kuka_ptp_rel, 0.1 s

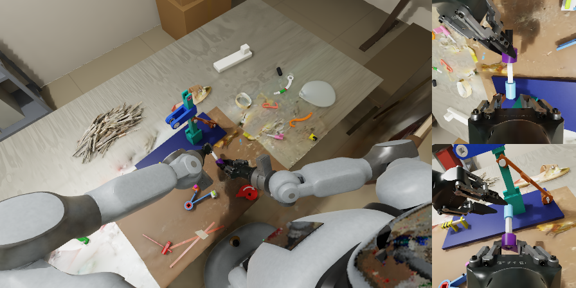R joints -56 42 -36 125 69 -1 54, 399 -68 115, 77 26 -58, 9 -95 -31, 28. L joints 149 62 -77 -109 22 15 21, 471 -47 144, 39 -49 -78, 6 86 -51, 35. Camera 138 129 960, 36 -24 -90, -55 -83 0

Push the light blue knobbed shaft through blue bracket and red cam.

R: GRIP(0.0)
L: PTP_REL {A1 0.73, A2 0.97, A3 -0.32, A4 1.14, A5 -0.50, A6 0.09, A7 0.26}
L: GRIP(33.9)
